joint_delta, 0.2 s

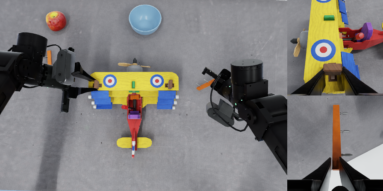R joints 14 88 65 -28 8 -138, 410 -233 149, 62 1 -79, 42 84 34, 12. L joints -6 107 88 -55 47 84, 384 136 160, 9 -75 -65, -98 3 -18, 23. Camera 145 -8 766, 32 0 -95, 1 -100 0

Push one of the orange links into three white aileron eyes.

R515488503474500364488 L500500500500500500489
